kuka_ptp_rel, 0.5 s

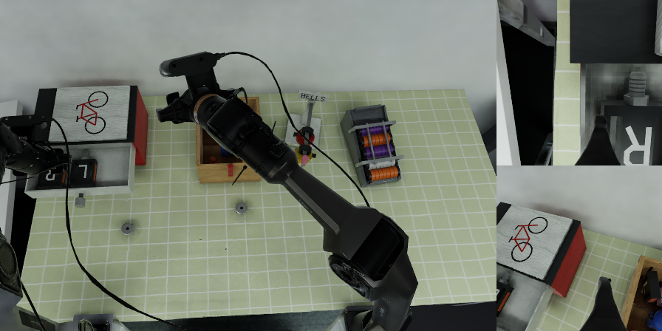R joints 46 111 -115 -17 49 32, 420 67 309, 66 38 -65, 38 -91 -14, 48. L joints 16 100 -71 -7 50 19, 371 394 120, 25 1 -97, 3 -100 0, 52. Camera -1 -7 909, 41 -6 -91, -5 -100 4

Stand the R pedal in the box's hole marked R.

R: PTP_REL {A1 -0.35, A2 4.05, A3 -3.07, A4 -0.26, A5 -1.67, A6 0.32}
R: GRIP(48.3)
L: PTP_REL {A1 0.13, A2 -0.19, A3 0.49, A4 -0.27, A5 -0.61, A6 0.35}
L: GRIP(26.7)
